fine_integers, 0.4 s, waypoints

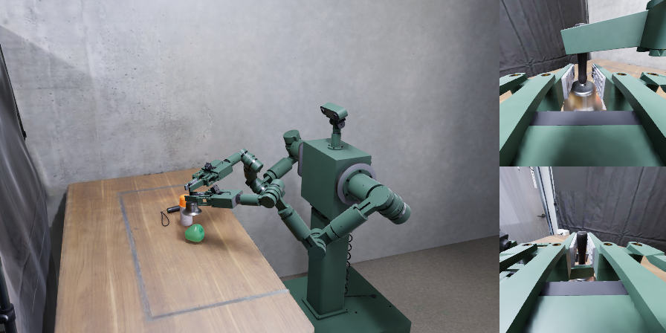R 734 39 229, 84 53 -14, 53 -85 0, 16. L 733 36 187, 68 -72 -14, -73 -68 0, 30. Base. Camera 1089 1631 906, -34 -88 -34, -93 36 0
73431,3906,22926,-20456,-5882,-17761,1551,73251,3633,18674,18786,-8092,16264,2966,0,0,0

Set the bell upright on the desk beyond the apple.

73426,3908,22941,-20456,-5888,-17776,3640,73291,3673,18676,18798,-8076,16277,0,-1,0,-3
